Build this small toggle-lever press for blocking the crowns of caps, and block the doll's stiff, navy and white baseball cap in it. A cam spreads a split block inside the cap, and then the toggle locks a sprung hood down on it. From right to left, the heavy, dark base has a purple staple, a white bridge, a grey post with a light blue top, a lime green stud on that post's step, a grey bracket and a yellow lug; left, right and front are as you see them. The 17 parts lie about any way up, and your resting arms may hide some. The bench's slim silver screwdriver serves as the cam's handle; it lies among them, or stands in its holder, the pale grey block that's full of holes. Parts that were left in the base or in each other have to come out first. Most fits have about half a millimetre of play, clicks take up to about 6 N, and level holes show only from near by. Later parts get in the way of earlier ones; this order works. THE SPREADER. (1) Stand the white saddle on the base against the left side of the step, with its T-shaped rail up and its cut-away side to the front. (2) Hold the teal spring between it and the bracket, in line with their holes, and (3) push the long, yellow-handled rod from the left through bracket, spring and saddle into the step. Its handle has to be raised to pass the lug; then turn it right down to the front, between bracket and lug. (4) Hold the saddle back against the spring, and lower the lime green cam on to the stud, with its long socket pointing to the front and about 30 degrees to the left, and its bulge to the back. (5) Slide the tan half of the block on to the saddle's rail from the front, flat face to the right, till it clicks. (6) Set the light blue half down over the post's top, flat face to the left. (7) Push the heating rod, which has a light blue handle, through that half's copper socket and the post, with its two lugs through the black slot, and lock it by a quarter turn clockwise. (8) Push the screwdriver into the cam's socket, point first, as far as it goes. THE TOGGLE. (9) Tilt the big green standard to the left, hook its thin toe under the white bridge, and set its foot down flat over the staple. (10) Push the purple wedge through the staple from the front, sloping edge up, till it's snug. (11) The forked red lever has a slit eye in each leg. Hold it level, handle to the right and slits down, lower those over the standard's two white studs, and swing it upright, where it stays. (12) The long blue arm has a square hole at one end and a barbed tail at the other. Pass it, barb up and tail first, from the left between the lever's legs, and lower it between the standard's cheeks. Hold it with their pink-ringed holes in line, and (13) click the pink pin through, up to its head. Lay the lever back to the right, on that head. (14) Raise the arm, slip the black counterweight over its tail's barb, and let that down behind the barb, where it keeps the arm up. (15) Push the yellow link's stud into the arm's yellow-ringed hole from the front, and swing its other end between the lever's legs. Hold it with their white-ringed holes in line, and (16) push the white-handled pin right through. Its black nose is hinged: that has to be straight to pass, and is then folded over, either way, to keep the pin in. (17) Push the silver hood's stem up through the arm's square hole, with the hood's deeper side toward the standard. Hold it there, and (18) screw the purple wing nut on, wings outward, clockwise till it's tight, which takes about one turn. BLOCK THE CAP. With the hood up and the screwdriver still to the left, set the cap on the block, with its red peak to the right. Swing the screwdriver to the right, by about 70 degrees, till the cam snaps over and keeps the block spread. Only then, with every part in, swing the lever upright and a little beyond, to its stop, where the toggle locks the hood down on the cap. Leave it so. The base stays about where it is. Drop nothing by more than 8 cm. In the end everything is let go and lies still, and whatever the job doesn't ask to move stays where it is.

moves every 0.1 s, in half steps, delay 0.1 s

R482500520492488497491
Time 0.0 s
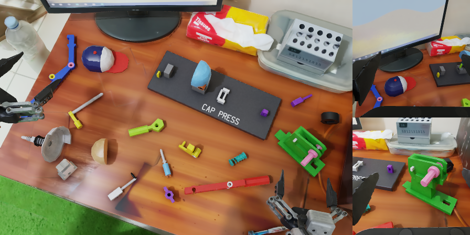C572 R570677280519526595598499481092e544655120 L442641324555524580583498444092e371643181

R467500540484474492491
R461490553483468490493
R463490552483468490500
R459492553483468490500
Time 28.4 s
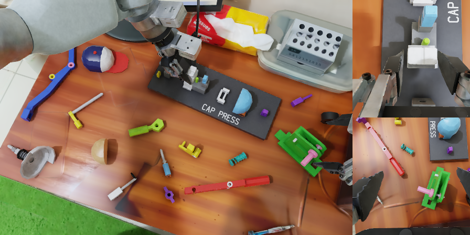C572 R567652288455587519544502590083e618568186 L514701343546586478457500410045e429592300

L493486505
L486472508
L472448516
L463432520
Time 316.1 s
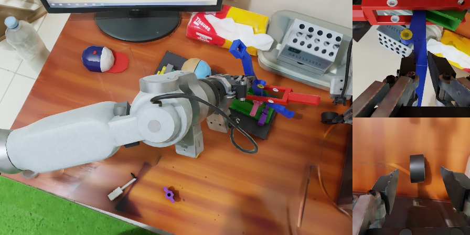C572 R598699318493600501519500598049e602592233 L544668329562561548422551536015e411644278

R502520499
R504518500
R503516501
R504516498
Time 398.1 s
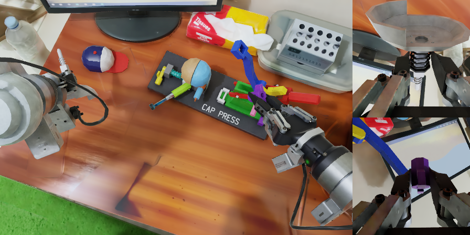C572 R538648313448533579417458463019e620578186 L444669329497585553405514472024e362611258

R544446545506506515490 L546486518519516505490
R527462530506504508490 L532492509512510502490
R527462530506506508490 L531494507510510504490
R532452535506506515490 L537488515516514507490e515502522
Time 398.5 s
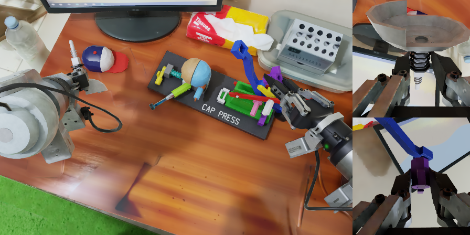C572 R545640319449526582420451465019e620578186 L450666333499577563402513482024e365613261

R542444543507506517490 L547488513518518508490e518500523
R529466529504504509490 L526492511512510504490
R511486511 L539492510515512505490
R496496502e501508497 L553482524525518509490
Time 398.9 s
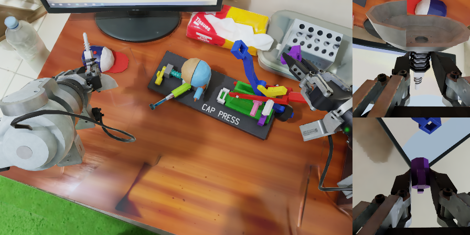C572 R551634325450520584422447466019e620579186 L458663336502569572401511493024e369615265

R496496502 L566486518529524512490
R498496501 L561488518529522512490
R498496501 L560494514529522514490
R498496501 L559496517529520514490
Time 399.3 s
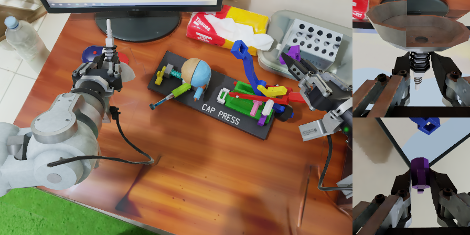C572 R550633325449520584423446466019e620580185 L471658341510551586401502510024e374620269

L555500514528520515490
L555498514528520515490
L553500513528520516490
L554502510528518516490
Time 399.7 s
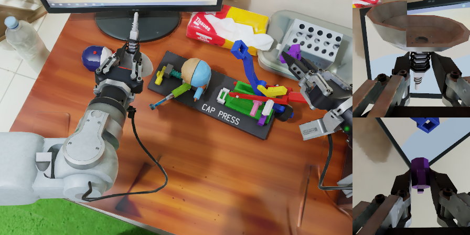C572 R550633325449520584423447466019e620580185 L481656344517535592403490522024e379624271

L551506509528518516490
L551508507528518516490
L546508507529518518490e516526498
L550508506529518518490e516526498
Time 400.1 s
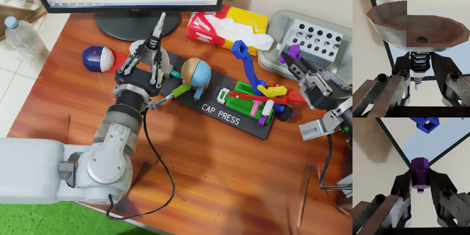C572 R550633325449520584423447466019e620580185 L494654345529513595409472532024e384628274

L545512505529516518490
L546514503529518518490
L546516501529518518490
L544512501530516520490
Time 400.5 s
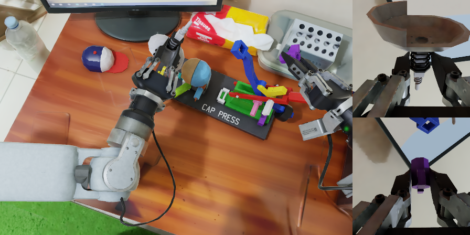C572 R550633325449520584423447466019e620580185 L503655345539499592417456534024e387631274

L545514499530516520490
L544516497530516520490
L539520495521512515490
L531520496511508511490
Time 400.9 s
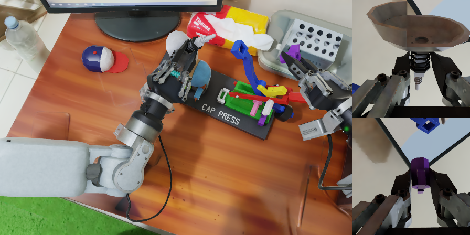C572 R550633325449520584423447466019e620580185 L513656344550486585427440533024e392632277

L526514496507506506490
L520510496507504506490e525484524
L516508496506502504490e527480528
L514504498506502504490
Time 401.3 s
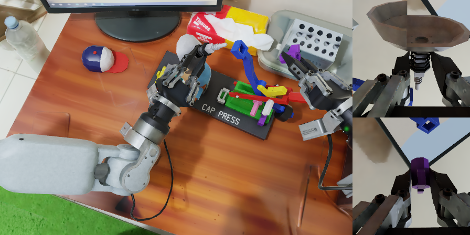C572 R550633325449520584423447466019e620580185 L518658342554483582431435532024e396632280

L514508498504502505490
L512508497504502505490
L512508497506502504490e520486518
L508506499e519480520
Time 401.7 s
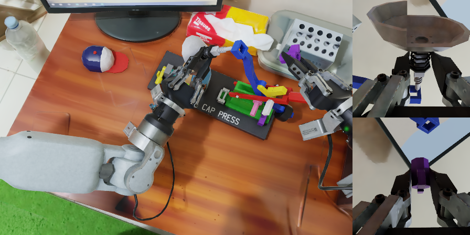C572 R550633325449520584423447466019e620580185 L521660341556482581433432531024e400631282

L505502502
hold
hold
hold
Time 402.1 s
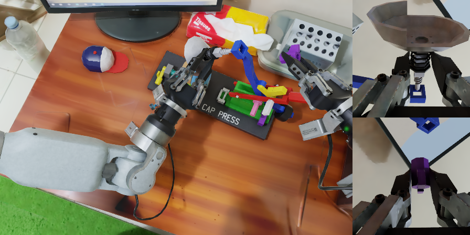C572 R550633325449520584423447466019e620580185 L521660341556481581434432530024e402629284

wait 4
L508490494
L518480491
L523472488
L521472489
L520474490e516488513
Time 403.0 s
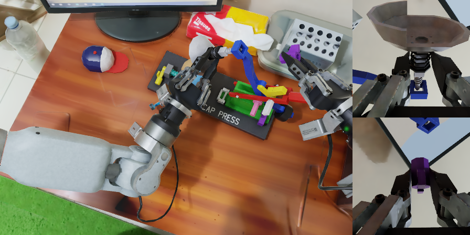C572 R550633325449520584423447466019e620580185 L524657340556482581434431530024e403628285

L521474489e516486513
L514482492
L507494495
L499500498
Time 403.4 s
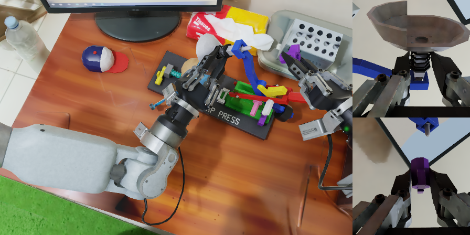C572 R550633325449520584423447466019e620580185 L527653339556481581434432530024e406627287

hold
L502496499
L506494498
L507490497
L508490494
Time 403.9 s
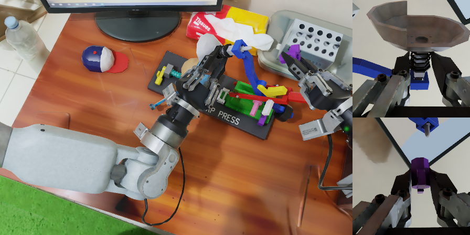C572 R550633325449520584423447466019e620580185 L528652338556481581434431530024e406627287

L507490495
L507490495
L507490497
L506492498
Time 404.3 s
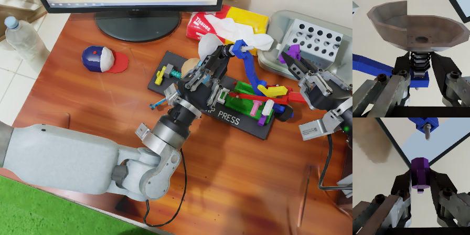C572 R550633325449520584423447466019e620580185 L529651338556482581434431530024e406627287

hold
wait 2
L504496498
L507492497
L508490494
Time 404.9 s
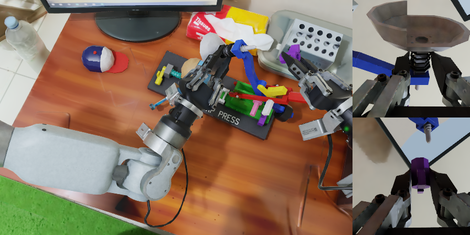C572 R550633325449520584423447466019e620580185 L530650338556481581434431530024e407626287

L508488494
L506494498
L504496498
hold
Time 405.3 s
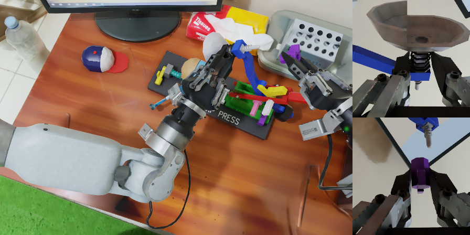C572 R550633325449520584423447466019e620580186 L531649337556481581434431530024e407626288

hold
R487500510
R475502517
R469500519
R476502516
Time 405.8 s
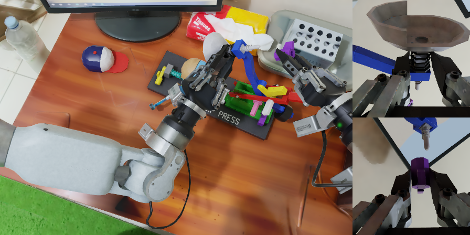C572 R547633327449520584423447466019e620579189 L531649337556481581434431530024e407626288

R482500514
R485500511
R487500510
R487500510
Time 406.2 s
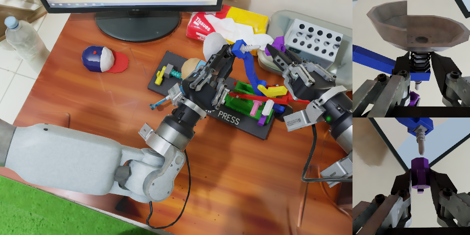C572 R544634329449520584423447466019e619579193 L531649337556481581434431530024e407626288

R487500510500502500490
R489500509
R490500502
R494500500
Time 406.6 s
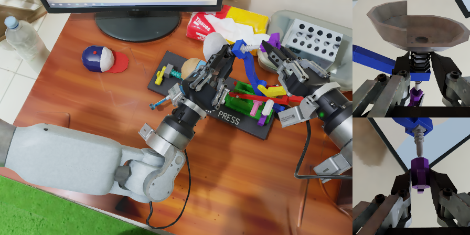C572 R542634331450520584422447467019e618579195 L531649337556481581434431530024e407626288

hold
hold
R496502502502500499490
R493506505
R491512504
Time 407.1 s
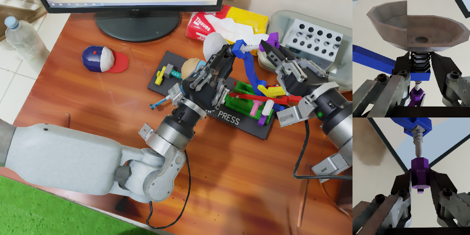C572 R541634331450520584422447466019e618579196 L531649337556481581434431530024e407626288

R492512506
R492512506
R492512506
R495508504
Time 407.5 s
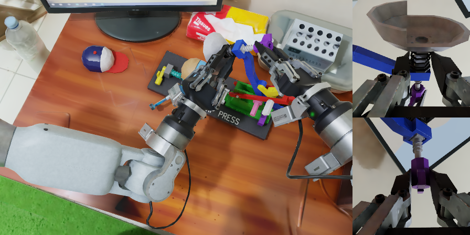C572 R539636332450520584422447466019e618579198 L531649337556481581434431530024e407626288

R495508504
R493508505
R494506502
hold
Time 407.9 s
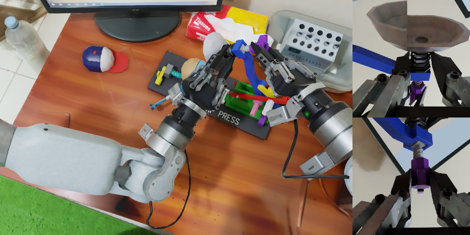C572 R538638332450520584422447466019e617580200 L531649337556481581434431530024e407626288

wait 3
R501502502
R500502504
R499502503
R499502503
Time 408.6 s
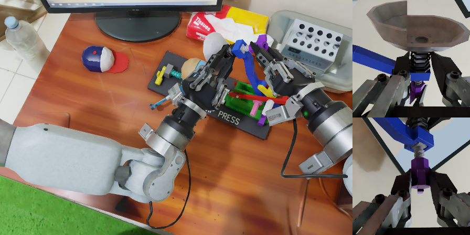C572 R538638333450520584422447466019e617580201 L531649337556481581434431530024e407626288

hold
R498502501
R498502501
hold
R499502503
hold
R498504501
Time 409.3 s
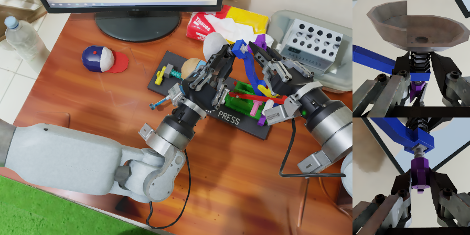C572 R537639333450520584422448466019e617580202 L531649337556481581434431530024e407626288

R498504501
R496506502
R494506502
R494508502
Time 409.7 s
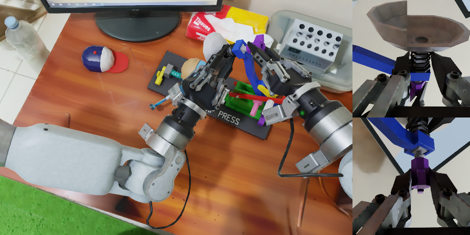C572 R537639333450520584422447466019e617580203 L531649337556481581434431530024e407626288

R494508502
R496504502
R498504501
hold
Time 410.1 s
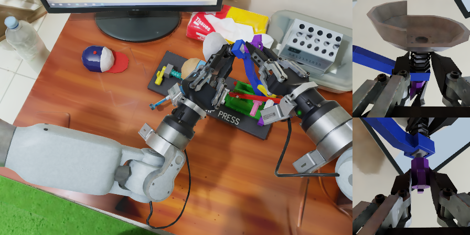C572 R536640334450519585422447466019e617581203 L531649337556481581434431530024e407626288

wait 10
R500502500500500500514
R500500500501500502510
R500500500500500500508
R500496500
R509484496
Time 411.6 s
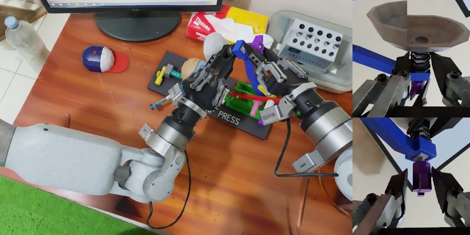C572 R536641334450520585422447466027e617581203 L531649337556481581434431530024e407626288

R516474491
R524468490
R521468489
R515478494
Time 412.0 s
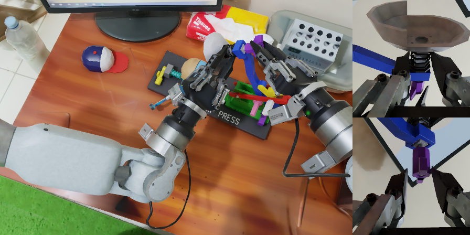C572 R540636332450520584422448466027e618580200 L531649337556481581434431530024e407626288

R506488498
R499496498
R501496497
R501496497
hold
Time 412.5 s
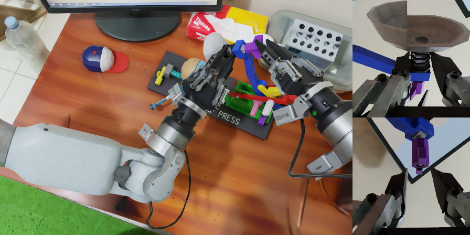C572 R540635332450519585422448466027e618579198 L531649337556481581434431530024e407626288

hold
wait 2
R498500501489492494472
R496500500478482488472
R500488506477480486481
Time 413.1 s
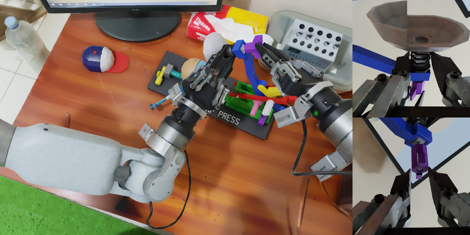C572 R540636331446529579422447466018e617576198 L531649337556481581434431530024e407626288

R498486505477480486482
R498484505478478483482
R495482504479478485482
R493482505477478486490
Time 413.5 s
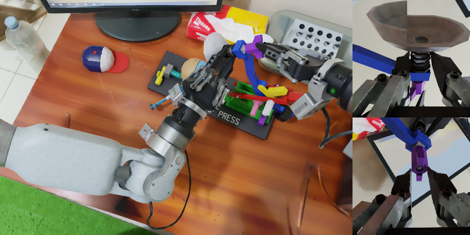C572 R540636330440549563422450464018e614568204 L531649337556481581434432530024e407626288

R492480506477478486490
R492478506477478486490
R490476506478478488490
R488476507478478488490
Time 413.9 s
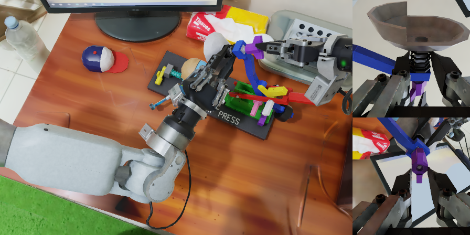C572 R540636330438564545422451462018e608561212 L531649337556481581434432530024e407626288

R488474507478478488490e431442569
R489474509489488494490e451454544
R489476509
R488476507502500506490
